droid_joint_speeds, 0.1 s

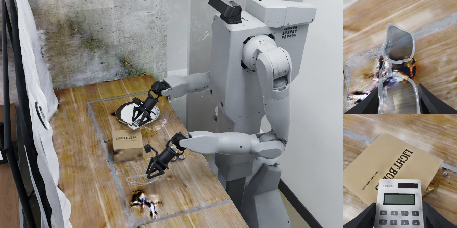R joints 16 -22 6 121 -13 -52 9, 486 -196 147, 70 27 -66, 36 -93 0, 54. L joints -11 5 -13 -111 -22 53 5, 531 152 98, 75 6 -66, -23 -91 -35, 44. Camera 899 1429 1337, -29 -77 -56, -94 35 0

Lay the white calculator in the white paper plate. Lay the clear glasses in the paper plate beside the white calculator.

[0.02, -0.09, -0.04, 0.00, -0.03, 0.04, 0.08, 0.45, -0.03, -0.03, -0.01, 0.02, -0.04, -0.10, -0.10, 0.57]
